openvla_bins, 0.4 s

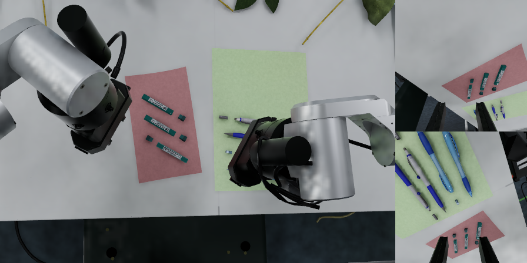R 78 36 778, -29 9 95, -46 86 -22, 38. L -143 -6 741, 9 29 95, 46 -86 22, 37. Camera 860, 19 -14 -97

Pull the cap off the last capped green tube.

179 123 101 128 128 128 142 108 123 88 129 128 129 141
